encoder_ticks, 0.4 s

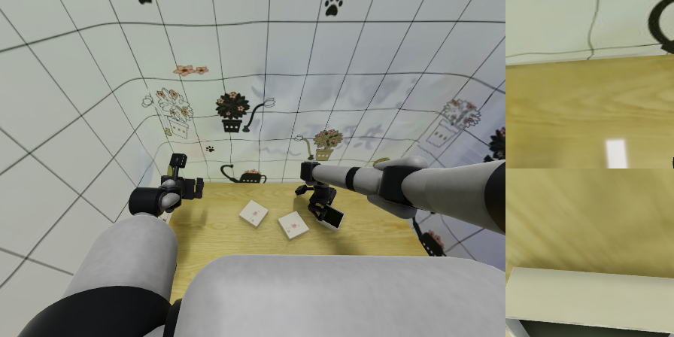R joints -42 14 -67 -52 -13 69 -64, 449 -235 29, -32 -27 -91, 79 -60 -10, 88. L joints 28 27 23 -145 24 65 -10, 467 289 179, 74 -8 -67, -9 -100 1, 89. Torso joints 686. Base. Camera 63 58 687, 69 1 -72, 1 -100 0
1573,2206,1284,1458,1901,2830,1324,88,2369,2360,2306,402,2319,2783,1935,89,686,0,0,2048

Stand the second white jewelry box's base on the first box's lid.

1608,2223,1289,1385,1904,2892,1422,84,2369,2360,2306,402,2319,2783,1935,89,686,0,0,2048
